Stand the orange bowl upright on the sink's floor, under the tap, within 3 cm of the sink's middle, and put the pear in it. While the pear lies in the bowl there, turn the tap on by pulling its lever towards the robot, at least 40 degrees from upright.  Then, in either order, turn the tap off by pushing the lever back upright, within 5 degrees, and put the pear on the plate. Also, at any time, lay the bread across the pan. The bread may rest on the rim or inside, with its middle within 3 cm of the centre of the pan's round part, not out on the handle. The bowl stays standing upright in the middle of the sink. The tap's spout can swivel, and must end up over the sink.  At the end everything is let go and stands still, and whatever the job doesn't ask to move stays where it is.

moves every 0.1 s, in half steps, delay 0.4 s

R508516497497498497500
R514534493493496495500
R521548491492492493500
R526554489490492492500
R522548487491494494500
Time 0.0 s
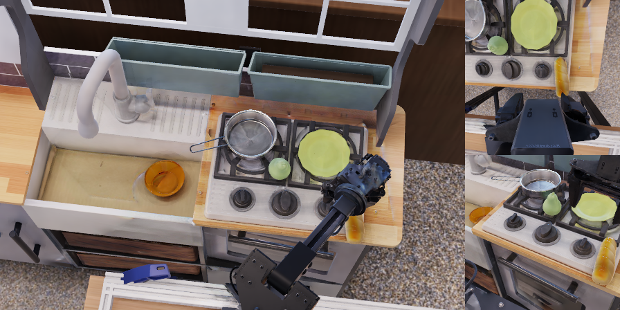C566 R549783355489599511401487511056

R517540490493494495500
R514534493496496494500
R514530493495496496500
R511526494494496498500
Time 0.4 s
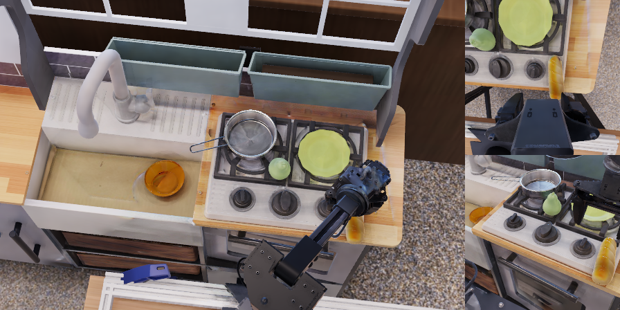C566 R552791354493599507401492507056

R509522495
R509520495497498497500
R510518496
R508520497497498497500
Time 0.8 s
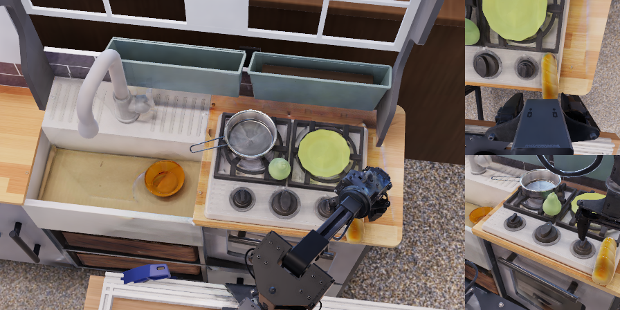C566 R555796353496600504400495505056

R509518495
R506512496
R503506499
R503506499
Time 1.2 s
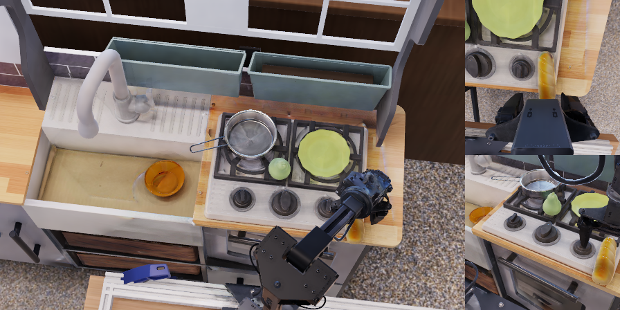C566 R556799352497600503400497504056

R503506497
R501504498
hold
hold
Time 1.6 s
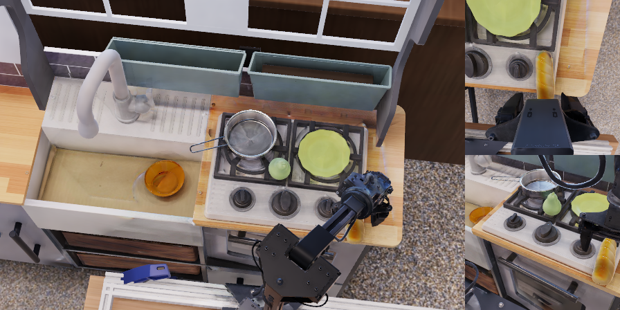C566 R557800352498600502400498504056

hold
hold
R502520501
R503542499
